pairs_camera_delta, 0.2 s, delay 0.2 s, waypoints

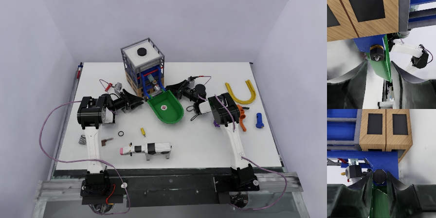R 32 -123 1152, -82 -50 27, -2 51 86, 22. L -127 -49 1099, 86 -43 29, 11 -40 -91, 40. Camera 981, 2 -52 -86

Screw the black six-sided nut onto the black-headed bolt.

R: position x=+0 y=+0 z=+0 rotation rx=+0.2 ry=+0.3 rz=+0.5 grip=-22 | L: position x=+1 y=-1 z=+3 rotation rx=+2.0 ry=-0.7 rz=+0.5 grip=-1
